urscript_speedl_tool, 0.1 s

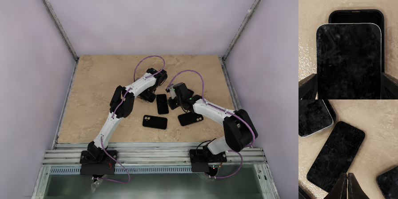R 137 876 490, -32 80 50, 84 0 54, 0. L -26 929 569, -34 92 18, 50 1 87, 71. Camera 970, 1 87 49, 100 -1 0

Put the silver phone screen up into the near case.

speedl(in_tool([0.000, 0.000, 0.000, 0.00, 0.00, 0.00]), a=5) # right
rq_move(255) # right
speedl(in_tool([0.022, 0.015, 0.023, 0.00, 0.00, 0.00]), a=5) # left
rq_move(81) # left
